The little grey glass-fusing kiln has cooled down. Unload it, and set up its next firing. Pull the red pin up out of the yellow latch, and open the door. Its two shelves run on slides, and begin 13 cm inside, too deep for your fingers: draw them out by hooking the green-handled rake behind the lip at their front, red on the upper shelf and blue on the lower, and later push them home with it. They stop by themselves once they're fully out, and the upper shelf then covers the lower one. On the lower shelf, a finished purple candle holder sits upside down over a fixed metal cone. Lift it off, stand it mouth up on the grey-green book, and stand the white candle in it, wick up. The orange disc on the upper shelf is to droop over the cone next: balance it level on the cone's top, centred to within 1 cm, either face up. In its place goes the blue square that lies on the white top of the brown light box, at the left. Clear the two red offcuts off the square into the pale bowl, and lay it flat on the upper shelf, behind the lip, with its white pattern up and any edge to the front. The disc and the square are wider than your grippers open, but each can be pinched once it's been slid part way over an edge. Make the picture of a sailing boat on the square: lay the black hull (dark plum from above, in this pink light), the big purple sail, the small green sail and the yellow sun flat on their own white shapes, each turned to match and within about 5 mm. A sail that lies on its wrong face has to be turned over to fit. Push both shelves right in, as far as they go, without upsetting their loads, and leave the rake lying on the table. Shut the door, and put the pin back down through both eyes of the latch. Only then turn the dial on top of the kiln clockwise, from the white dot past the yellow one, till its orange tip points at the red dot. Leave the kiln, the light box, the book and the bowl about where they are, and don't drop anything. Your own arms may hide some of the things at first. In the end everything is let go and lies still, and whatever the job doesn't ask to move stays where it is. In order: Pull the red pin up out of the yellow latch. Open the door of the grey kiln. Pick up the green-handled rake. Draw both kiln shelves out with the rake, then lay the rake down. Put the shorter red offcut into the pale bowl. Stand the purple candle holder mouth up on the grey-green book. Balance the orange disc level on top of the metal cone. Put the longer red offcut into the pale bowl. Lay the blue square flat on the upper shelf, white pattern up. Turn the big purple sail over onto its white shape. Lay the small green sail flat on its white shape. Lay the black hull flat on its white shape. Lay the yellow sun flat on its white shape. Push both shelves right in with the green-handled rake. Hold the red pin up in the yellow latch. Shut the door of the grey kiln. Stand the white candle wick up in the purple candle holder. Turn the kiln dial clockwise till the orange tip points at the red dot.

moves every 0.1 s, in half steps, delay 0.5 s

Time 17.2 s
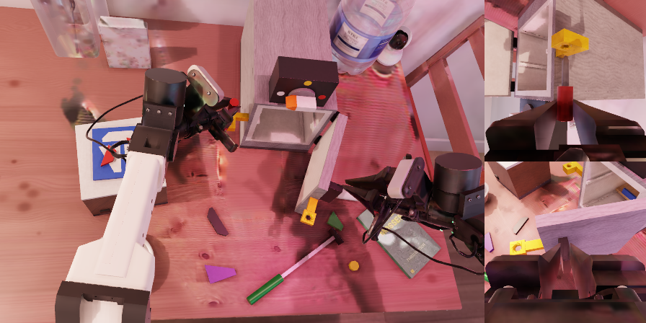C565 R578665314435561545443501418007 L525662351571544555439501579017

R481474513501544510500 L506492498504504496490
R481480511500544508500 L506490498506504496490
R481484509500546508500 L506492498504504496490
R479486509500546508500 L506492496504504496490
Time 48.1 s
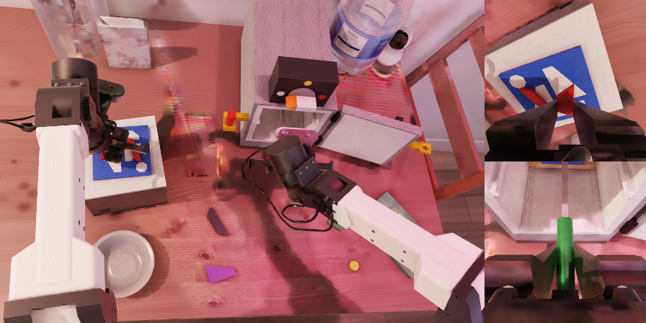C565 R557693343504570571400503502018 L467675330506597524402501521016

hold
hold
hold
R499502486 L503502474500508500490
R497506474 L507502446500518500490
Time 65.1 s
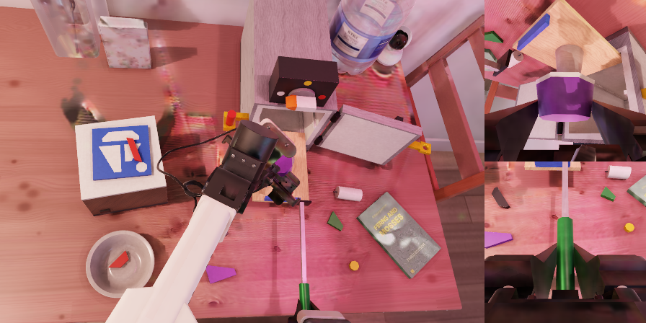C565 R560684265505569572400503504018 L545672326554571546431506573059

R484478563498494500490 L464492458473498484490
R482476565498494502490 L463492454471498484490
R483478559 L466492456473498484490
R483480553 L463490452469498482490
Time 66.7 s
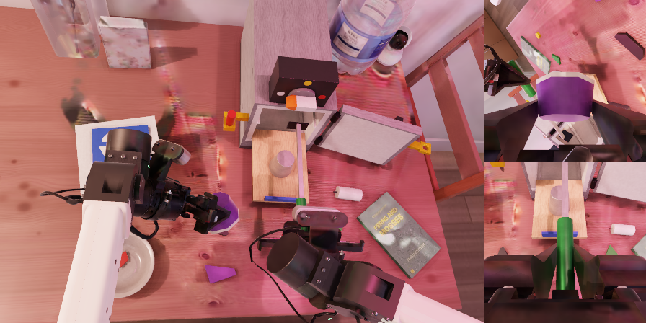C565 R557670299506569572400505504018 L517665299577563509441567545058

R494500500 L493494484490500493490
L493494484490500493490
L493494484490500493490
L497494488492500494490
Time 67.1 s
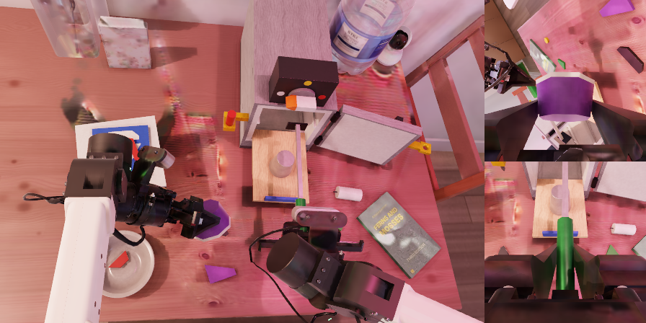C565 R557671299505570572400504503018 L513664296580559505444573539058

L502494492494500496490
L504496494
L504496496
L502496496
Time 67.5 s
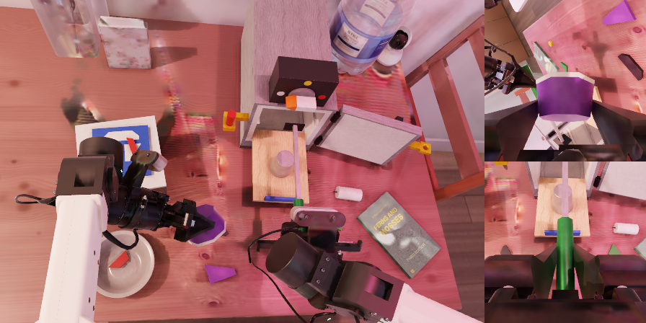C565 R556671299504570571400504502018 L511663294582558503445576536058

L502496496
L502496496
L504496496
L504496496
L502496496
L502496496
L504496496
L504496496
R501500522 L502496496
R501500544502500502490 L502496496
R502500568 L502496496
R500500576 L502496496
R499502550 L504496494
R499502548 L504496494
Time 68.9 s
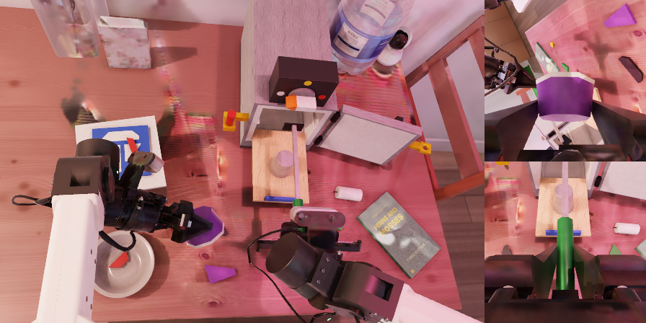C565 R556671299504570571400503502018 L510663293582557502446577535058

R498502562 L502496494
R501502552 L502496494
R503502554 L502496494
R498502564 L504496494
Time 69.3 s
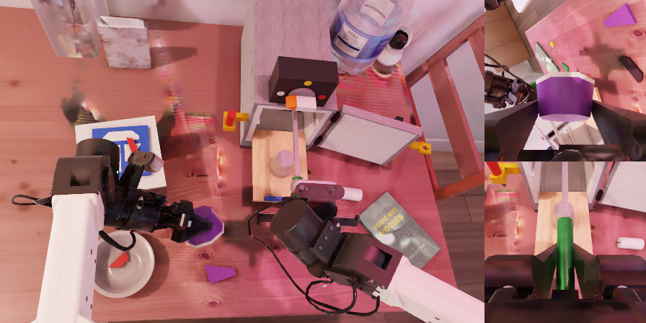C565 R556670310503569572400502503018 L510663293582557502446577535058

R497504550 L504496494
R503504552500498498490 L502496494
R499502554 L502496494
R499506550 L504496494
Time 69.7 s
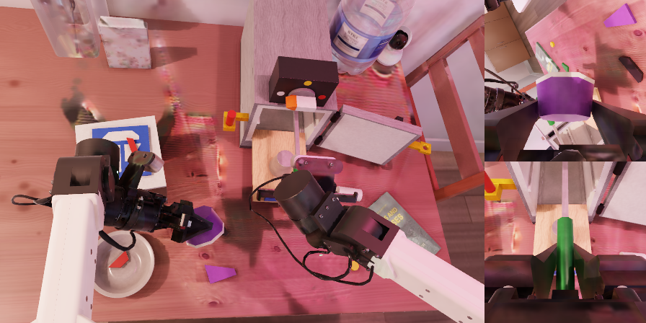C565 R557670320504569572400502503018 L510663293582557502446577535058

R503506544 L504496494
R498504536 L502496494
R498504532 L502496494
R501506526 L502496494
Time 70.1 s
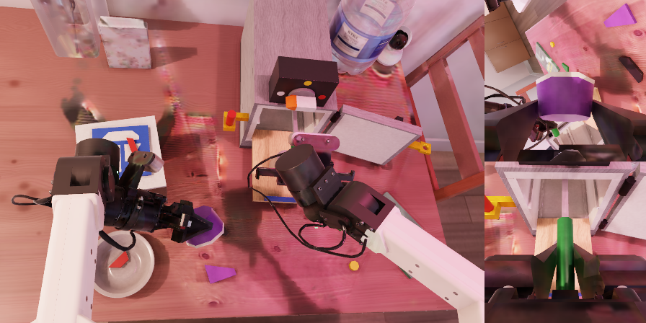C565 R556670330503569572400502502018 L510663293582557502446577535058

R501506516 L504496494
R502506506 L504496494
R500514502 L502496494
R500520502 L502496494
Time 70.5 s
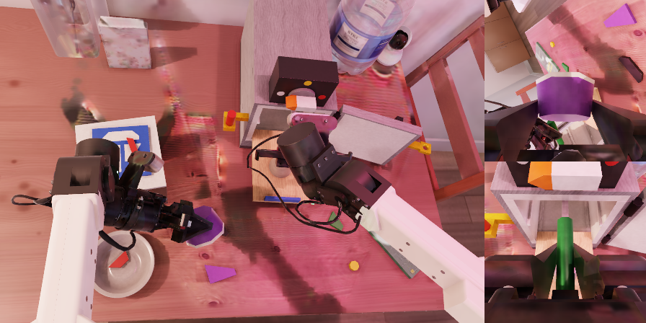C565 R556670339503569572400502502018 L510663293582557502446577535058

R498518502 L502496494
R498516504 L504496494
R498516504 L504496494
R498516504 L502496494
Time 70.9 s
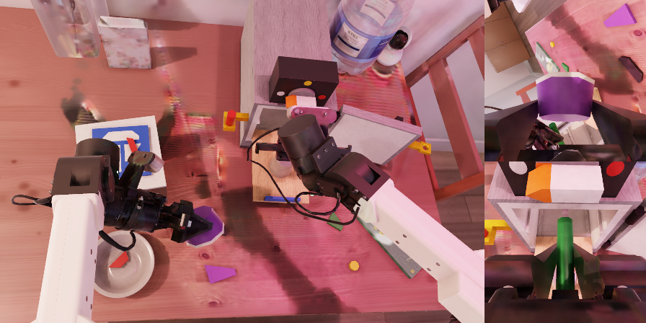C565 R556670341503569572400503502018 L510663293582557502446577535058

R498510504 L502496494
R498506504 L504496494
R500504504 L504496494
R500504502 L502496494
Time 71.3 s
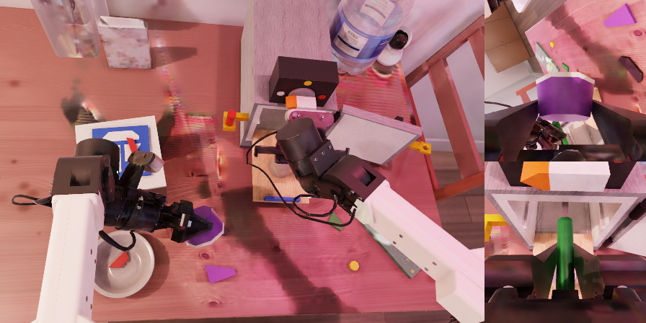C565 R557673341503570572400503501018 L510663293582557502446577535058

R500504502 L502496494
L504496494
L504496494
L502496496
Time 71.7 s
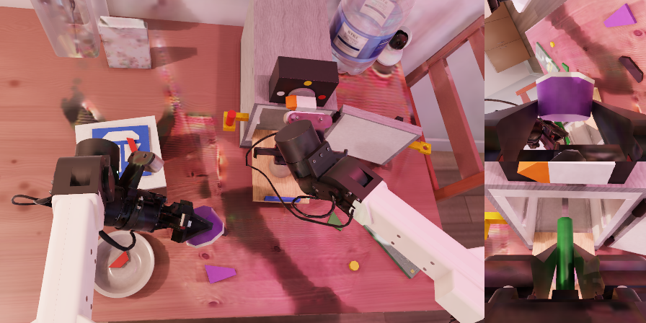C565 R556674341503570572400503501018 L510663293582557502446577535058

L502496496
L502496494
L504496494
L504496494
L502496494
R499502486 L502496496
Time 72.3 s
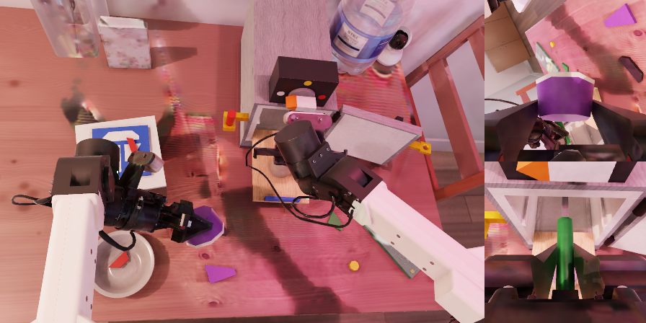C565 R556675341503570572400503501018 L510663293582557502446577535058

R500502472 L502496494
R499498450 L502496494
R498496432 L504496494
R497496420 L504496494
R497498420 L502496494
R495496442 L502496496
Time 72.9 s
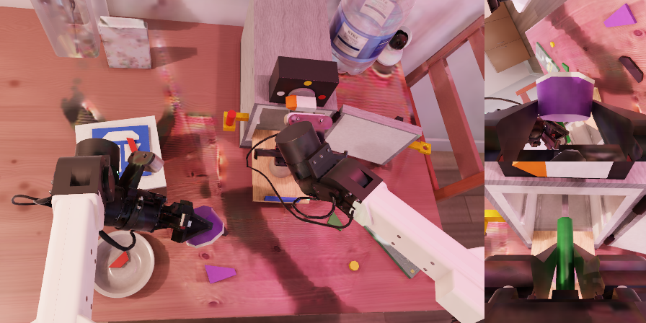C565 R557675340503570571400503501018 L510663293582557502446577535058

R495496442 L504496494
R498498432 L504496494
R499498440 L502496494
R499498440 L502496496
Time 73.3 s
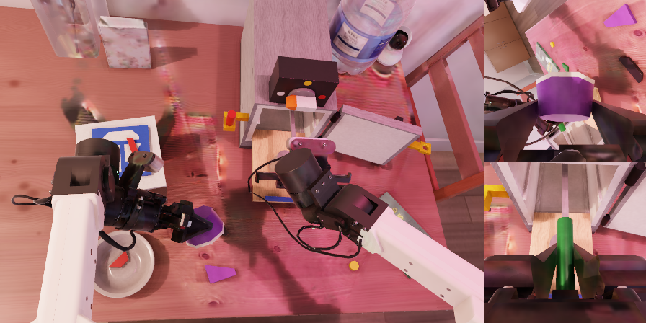C565 R557675328503570571400504501018 L510663293582557502446577535058

R500500430 L504496494
R501498440 L504496494
R501498440 L502496494
R502500430 L502496496
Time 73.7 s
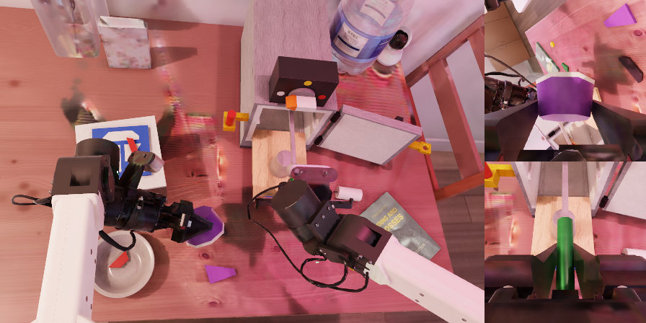C565 R556675316503569572400503501018 L510663293582557502446577535058

R503500440 L502496494
R503498440 L504496494
R504500430 L504496494
R506500438 L502496494
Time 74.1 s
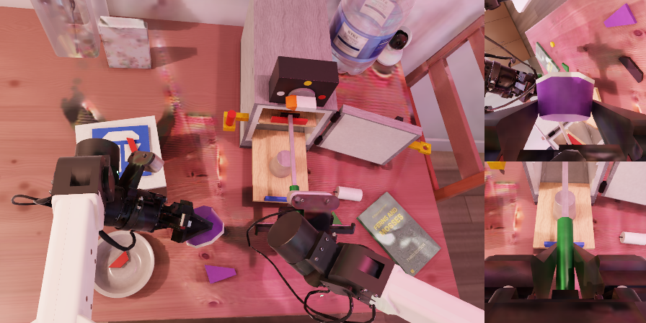C565 R556675306502569572400502501018 L510663293582557502446577535058

R505500440 L502496496
R504500432 L504496494
R507498444 L504496494
R507498450 L502496496
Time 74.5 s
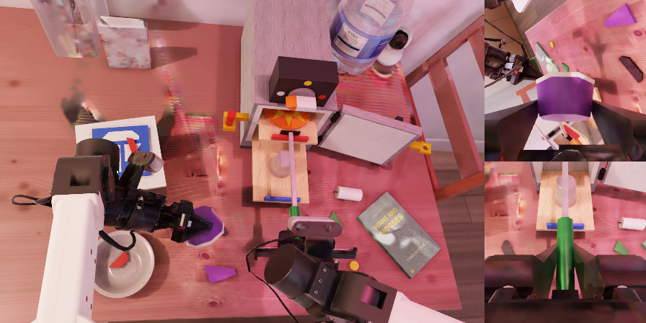C565 R555675295502569572400502501018 L510663293582557502446577535058

R507498448 L502496496
R507498446 L502496494
R509498454 L502496494
R508498462 L504496494
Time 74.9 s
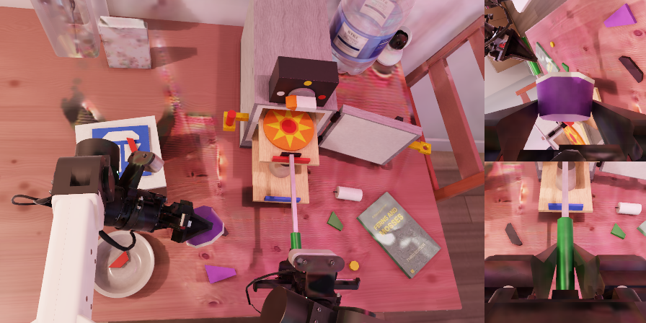C565 R555675283502569572400502501018 L510663293582557502446577535058

R508498466 L504496494
R509498478 L502498494
R509498490 L502498494
R508498494 L504496494
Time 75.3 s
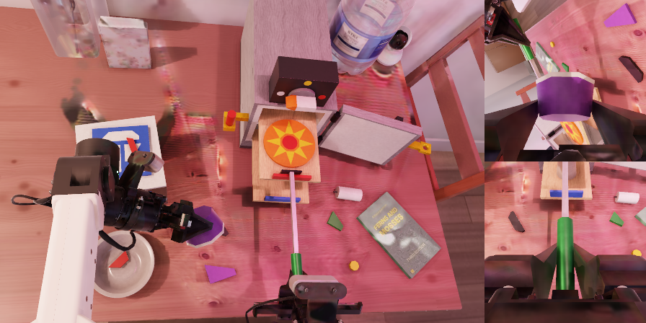C565 R555675274502569572400502501018 L510663293582557502446577535058

R508498496 L504496494
R510496509 L502496496
R509494521 L502496496
R507494516 L502496494
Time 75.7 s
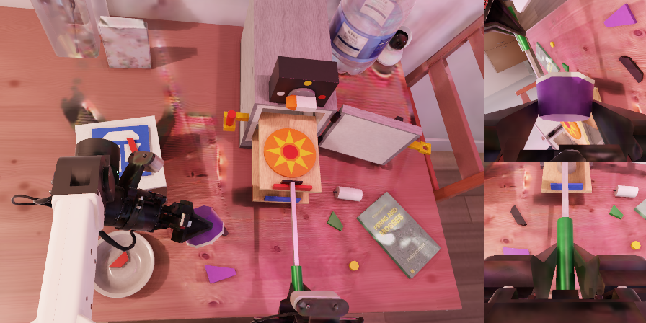C565 R555675270501569572400501501018 L510663293582557502446577535058

R505494510 L504496494
R506476502 L504496494
R508456500 L502496494
R510444497 L502496496
R513444489 L502498494
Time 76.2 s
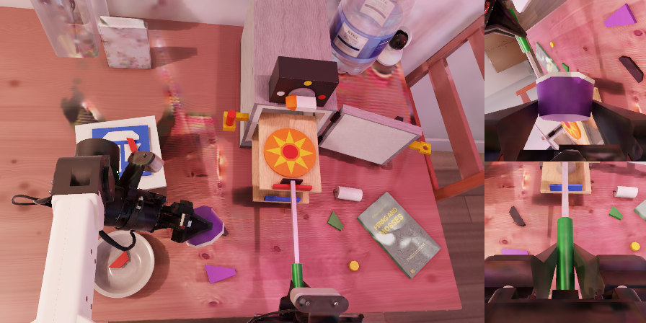C565 R555675271502569572400501502018 L510663293582557502446577535058

R513466491500500494490 L504496494
R514488497 L504496494
R512498499 L502496494
R510498501 L502496496
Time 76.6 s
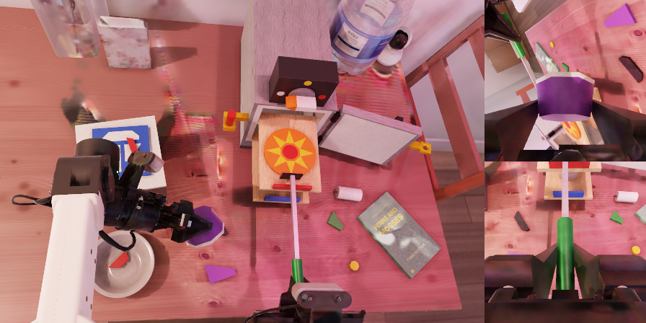C565 R554670272501569572400500501018 L510663293582557502446577535058

R508498500 L504496494
R508498500 L504496494
R508498500 L502496496
R510498501 L502496496
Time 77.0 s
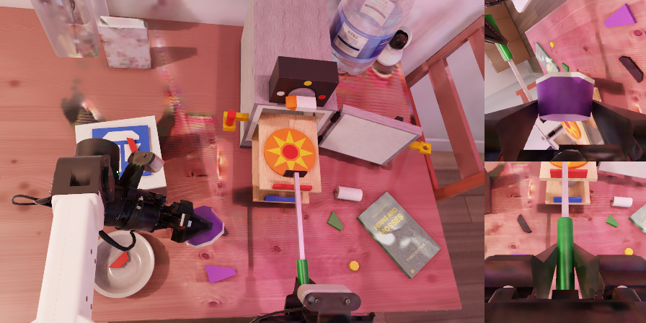C565 R554665271501570572400501500018 L510663293582557502446577535058

R510498501 L502496494
R508498500 L504496494
R506496500 L504496494
R506496500 L502496494
R504496500 L502496496
R504496502 L502496494
R504496502 L504496494
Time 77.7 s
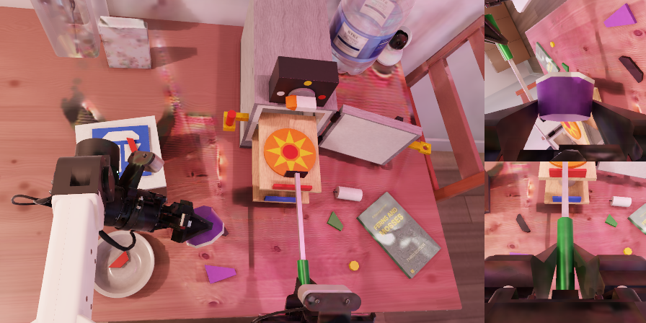C565 R555665271501570572400501501018 L510663293582557502446577535058

R502498502 L504496494
L502498494
L502496496
R502498502 L502496494
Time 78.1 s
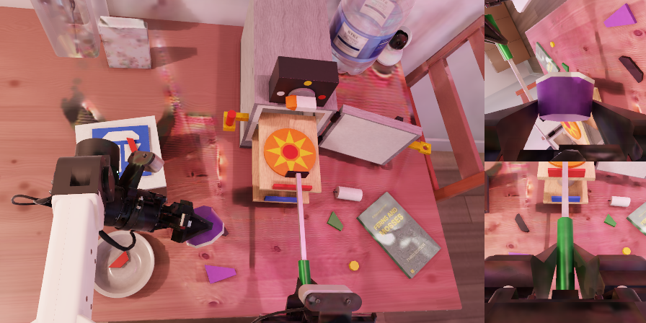C565 R555665270502570572400502501018 L510663293582557502446577535058

L502496494
R502498502 L504496494
L504496494
L502496494
L502496496
L504496494
R523508485500498500490 L504496494
R546516473500494500490 L502496496
R554528467500490500490 L502496496
R548538469502486502490 L502496494
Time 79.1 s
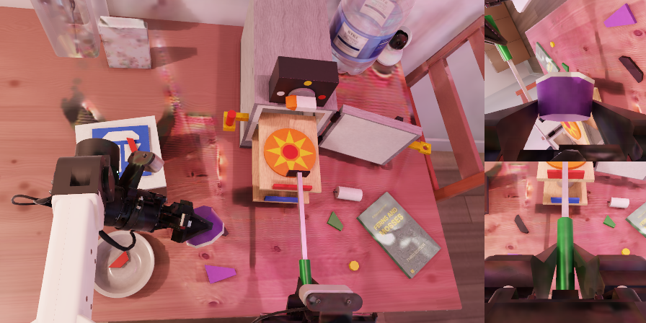C565 R555664271502569572400502501018 L510663293582557502446577535058

R542542472502484502490 L502498494
R529550480502478504490 L504496494
R521562485502474504490 L504496494
R513568487502472502490 L502496494
R507568486502470502490 L502498494
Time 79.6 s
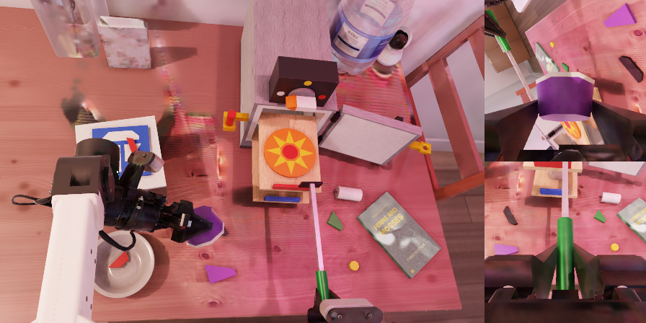C565 R565669266500569572400504497018 L510663293582557502446577535058

R503570486500468504490 L504498494
R501570488500468506490 L504496494
R501568488500468506490 L502496496
R501568488500468506490 L502496496
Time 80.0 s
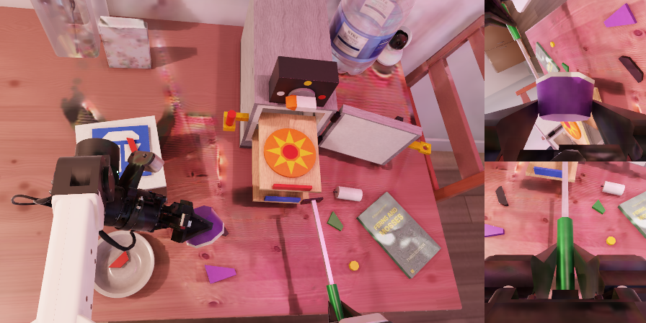C565 R573680262491568573401504484018 L510663293582557502446577535058

R499566488500468506490 L502496494
R493558490500474506490 L502496494
R488552491500478508490 L504496494
R484538493500486508490 L504496494
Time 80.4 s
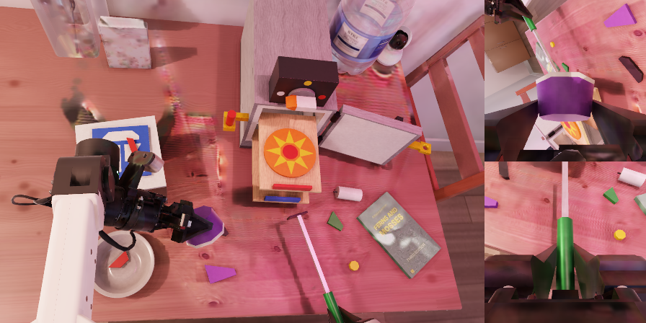C565 R577694261479567571406505467018 L510663293582557502446577535058

R482528495500492508490 L502496494
R482510495497494510490 L502496496
R486502495498496508490 L504496494
R488498495498496506521 L504496494
